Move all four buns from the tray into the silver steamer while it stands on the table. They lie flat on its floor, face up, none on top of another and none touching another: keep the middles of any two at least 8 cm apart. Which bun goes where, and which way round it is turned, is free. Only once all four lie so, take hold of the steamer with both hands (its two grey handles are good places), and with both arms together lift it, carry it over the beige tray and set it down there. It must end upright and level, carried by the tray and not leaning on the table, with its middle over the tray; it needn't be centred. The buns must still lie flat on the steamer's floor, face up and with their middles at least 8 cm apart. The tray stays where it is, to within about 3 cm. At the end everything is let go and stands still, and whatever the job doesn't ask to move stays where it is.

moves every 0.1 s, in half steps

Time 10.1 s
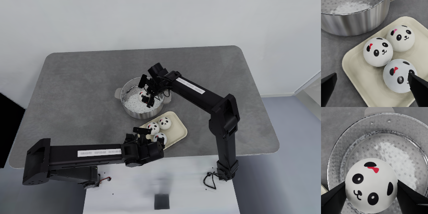C561 R480684369445582516526499597060 L489691316510575566599499485093

R433510567496492498490 L583512472472514509500
R456512544494492498490 L549510480482510509500
R473514527494494498490 L529508485488506507500
R490514508494496498490 L508508492496504508500
R496510500 L500506496
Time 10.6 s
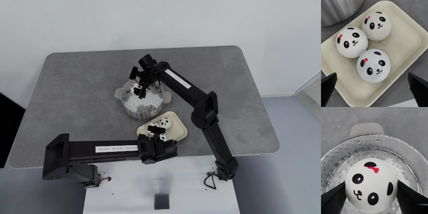C561 R471684378445583513523499597060 L500692313512582556598500480093

R500510496 L496504498
R498510496 L496504500
R498510496 L496504500
R498508498 L496504500
R498508498
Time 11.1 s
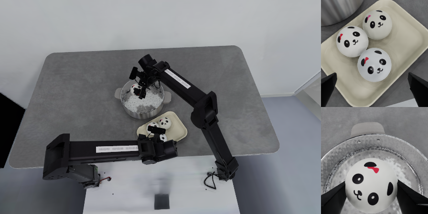C561 R471685378445583513523500597060 L499692313511582556598501480093

R500506498
hold
hold
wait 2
R492514502 L502514506
R484528501 L504528510
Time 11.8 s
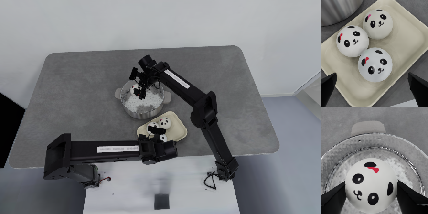C561 R470687378445583512522501598060 L499694313510582556598502479093

R468558503 L509552520
R456580502 L513568529
R454582504 L515566527
R460570506 L515554523
R468550509 L513536515498500494500
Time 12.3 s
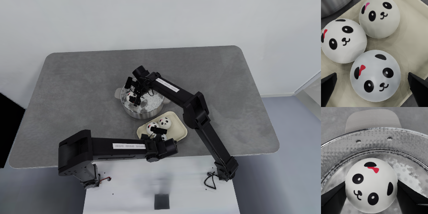C561 R462704377445583510521502598060 L500707318509582557598503480093

R474540509 L510524508
R484528507 L508512502
R490518506 L504506500
R494508504 L502504498
R496502504 L502504498
